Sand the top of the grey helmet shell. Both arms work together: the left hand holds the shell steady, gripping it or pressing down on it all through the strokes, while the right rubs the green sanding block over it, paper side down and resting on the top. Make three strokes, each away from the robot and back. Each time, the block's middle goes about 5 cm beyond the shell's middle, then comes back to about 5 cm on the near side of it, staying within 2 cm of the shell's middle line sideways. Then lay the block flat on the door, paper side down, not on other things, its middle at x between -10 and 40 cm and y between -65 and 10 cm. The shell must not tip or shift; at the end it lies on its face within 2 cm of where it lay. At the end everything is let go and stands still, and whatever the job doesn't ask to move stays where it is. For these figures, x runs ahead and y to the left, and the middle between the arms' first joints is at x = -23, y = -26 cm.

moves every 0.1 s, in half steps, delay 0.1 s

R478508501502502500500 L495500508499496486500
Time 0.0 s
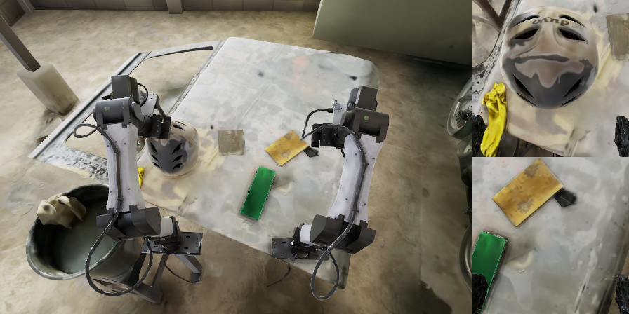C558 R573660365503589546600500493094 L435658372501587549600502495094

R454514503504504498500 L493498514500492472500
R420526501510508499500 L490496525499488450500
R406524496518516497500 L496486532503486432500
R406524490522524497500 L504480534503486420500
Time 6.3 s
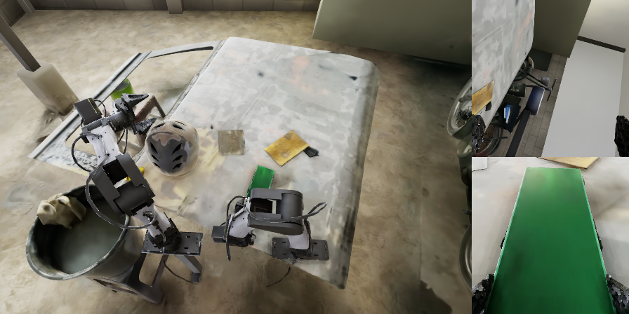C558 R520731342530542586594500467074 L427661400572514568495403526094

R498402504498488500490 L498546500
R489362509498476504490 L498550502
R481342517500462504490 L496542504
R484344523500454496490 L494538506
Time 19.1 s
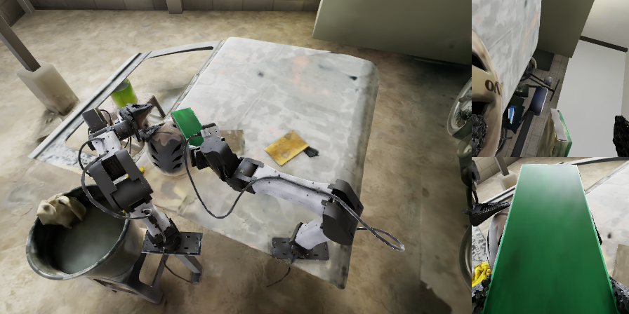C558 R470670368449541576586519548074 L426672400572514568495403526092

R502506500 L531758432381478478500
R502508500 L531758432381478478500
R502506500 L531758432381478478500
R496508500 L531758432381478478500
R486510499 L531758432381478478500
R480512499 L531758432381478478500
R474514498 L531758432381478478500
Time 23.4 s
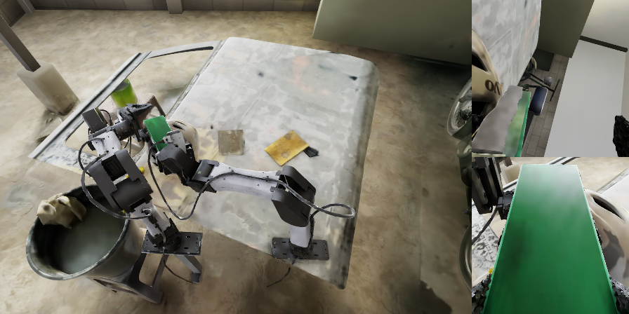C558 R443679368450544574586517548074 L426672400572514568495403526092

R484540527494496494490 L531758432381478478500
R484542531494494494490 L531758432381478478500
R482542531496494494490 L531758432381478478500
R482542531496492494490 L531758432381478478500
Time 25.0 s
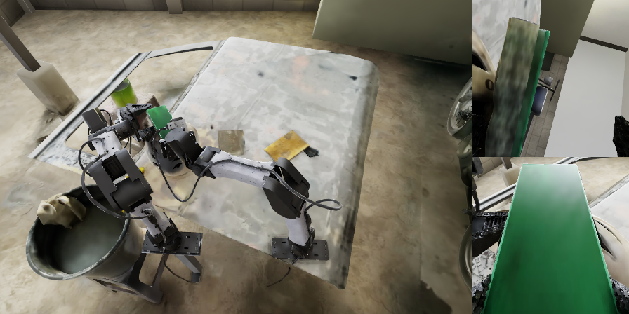C558 R443681383448544573585517550074 L426672400572514568495403525092

R480544529495490492490 L531758430381478478500
R480546529495490492490 L531758430381478478500
R482546527495490492490 L531758430381478478500
R482548527495490492490 L531758430381478478500
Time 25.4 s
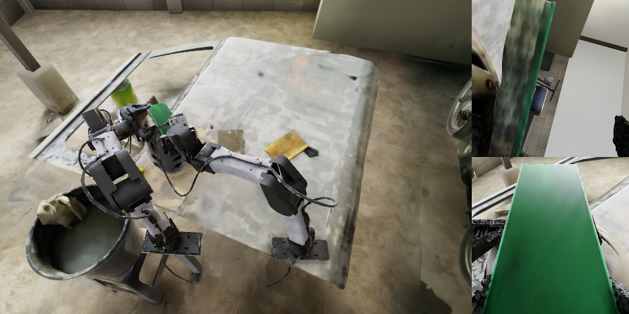C558 R443681387448544573585517551074 L426672400572514568495403525092

R482548529495490492490 L531758430381478478500
R482548529492490493490 L531758430381478478500
R484550529492490493490 L531758430381478478500
R484550527493490491490 L531758430379478478500
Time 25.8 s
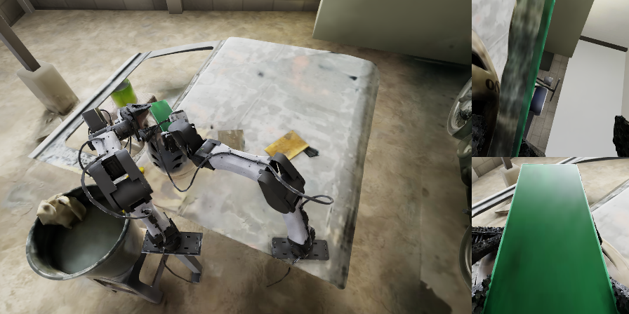C558 R443682392447544572584517552074 L426672400572514568495403525092

R483550521493490491490 L531758430379478478500
R484548507493490491490 L531758430381478478500
R487544491493490491490 L531758430381478478500
R487542481492490493490 L531758430379478478500
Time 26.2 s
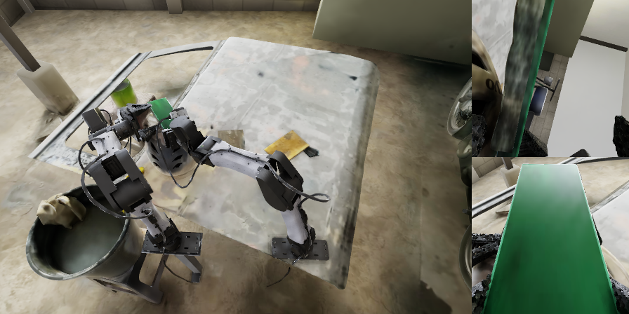C558 R442682393446544572584517552074 L426672400572514568495403525092

R490540475490490493490 L531758430379478478500
R492536471490492493490 L531758430381478478500
R496536466490492495490 L531758430381478478500
R497532458488492495490 L531758430381478478500
R497530452488492495490 L531758430379478478500
R495530454488492495490 L531758430379478478500
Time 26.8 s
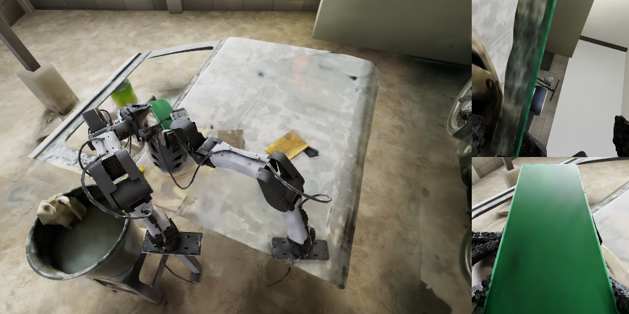C558 R443682392446543572583517552074 L426672400572514568495403525092

R497532454488492493490 L531758430381478478500
R499532454488494493490 L531758432381478478500
R499532452486494493490 L531758432381478478500
R501534450486496493490 L531758432381478478500
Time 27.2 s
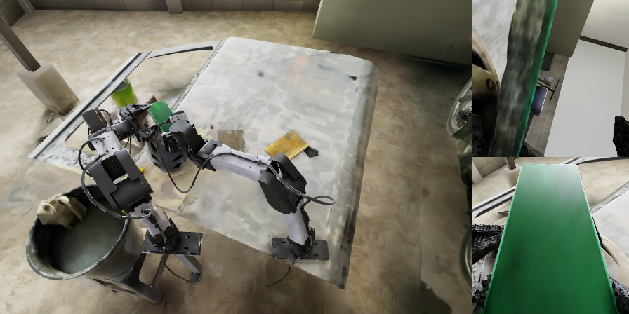C558 R442681388445543572583518553074 L426672400572514568495403525092

R503534450489498491490 L531758432381478478500
R505536450489498491490 L531758432381478478500
R507536452489498489490 L531758432381478478500
R507538454487498489490 L531758432381478478500
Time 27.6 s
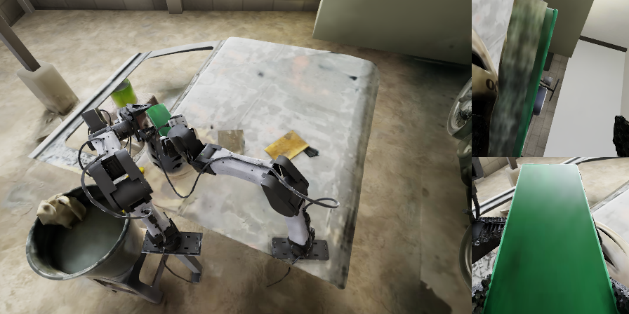C558 R442681384445543572583518553074 L426672400572514568495403526092

R509538455487500489490 L533758432381478478500
R511538455487500489490 L533758432381478478500
R511540453489500489490 L533758432381478478500
R513540455489500487490 L533758432381478478500
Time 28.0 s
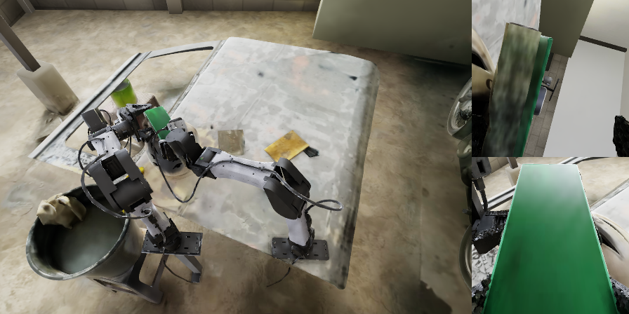C558 R442680379445543572583519552074 L426672400572514568495404526092

R511542463489500487490 L533758432381478478500
R511542463489500487490 L533758432381478480500
R513540461489500489490 L533758432381478480500
R513540457489500489490 L533758432381478480500
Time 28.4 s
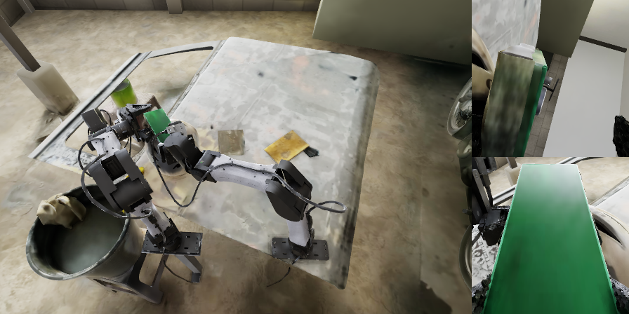C558 R442680376446543572584518551074 L426672400572514568494404526092

R513540455489500487490 L533758432381478480500
R511540455489500487490 L533758432381478480500
R513540457489502487490 L533758432381478480500
R515540457489502487490 L533758432381478480500
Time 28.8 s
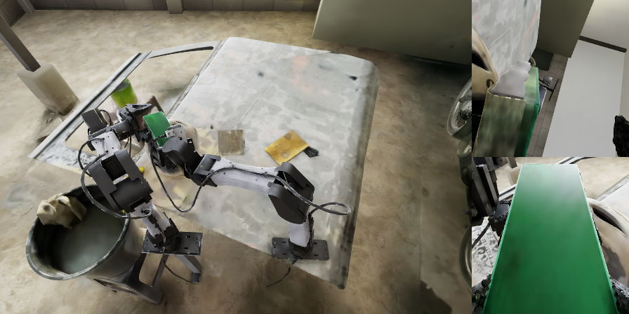C558 R442680372447543573584519551074 L426672400572514568494404526092

R515540457489502487490 L533758432381478480500
R517540459489502487490 L533758432381478480500
R517540459489502487490 L533758432383478480500
R517540459489502487490 L533758432381478480500
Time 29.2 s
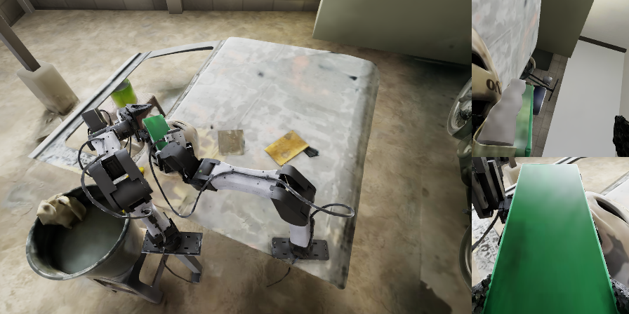C558 R442679368447544573585519550074 L426672400572514568494404526092

R517540461489502487490 L533758432383478480500
R514540475491500485490 L533758432383478480500
R511542491491500485490 L533758432383478480500
R508542503491500485490 L533758432381478480500
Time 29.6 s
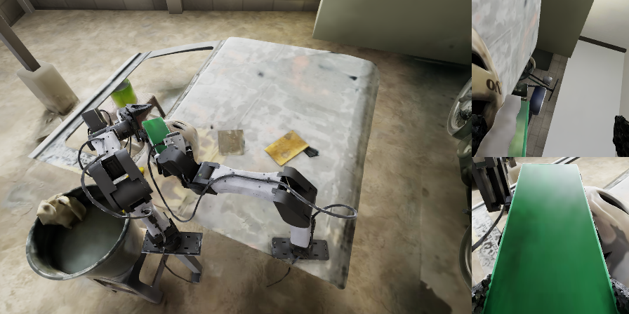C558 R442679365448544573585520549074 L426672400572514568494404526092

R503542510493500485490 L533758432383478480500
R499542514493498485490 L533758432383478480500
R495542518493498485490 L533758432383478480500
R490542525493498485490 L533758432383478480500
R484542527493498485490 L533758432383478480500
R483546519493496485490 L533758432383478480500
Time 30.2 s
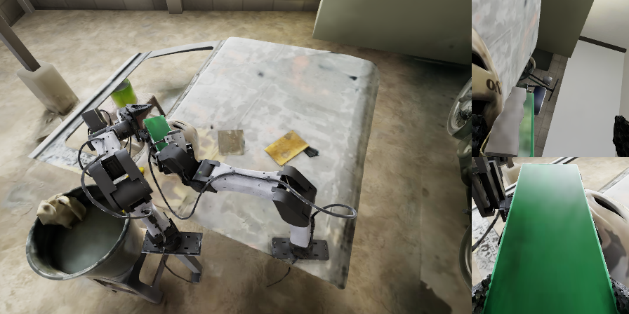C558 R442678368449544574586520547074 L426672400572514568494404526092

R487548517493494485490 L533758432381478480500
R489548519493492485490 L533758432383478480500
R490546525495492486490 L533758432383478480500
R488544527495492488490 L533758432383478480500
